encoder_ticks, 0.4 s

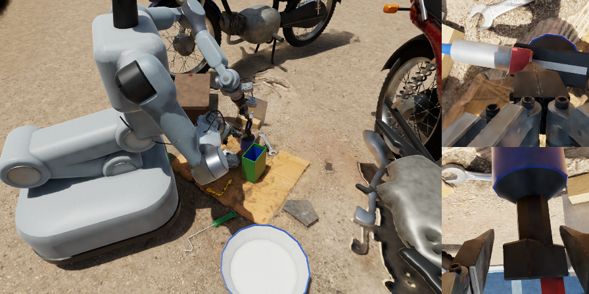R joints -37 72 -52 85 -121 4 -53, 460 82 154, 76 24 -60, -28 96 3, 53. L joints -16 -57 90 -96 -117 22 -50, 503 115 211, 41 2 -91, -40 -89 -20, 0. Camera -20 -871 1109, 24 66 -71, 94 -35 0
1626,2871,1452,3020,670,2093,1444,53,1862,1399,3067,952,720,2297,1480,0

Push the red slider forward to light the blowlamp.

1638,2817,1498,3167,772,2211,1368,45,1852,1394,3082,951,713,2287,1485,0
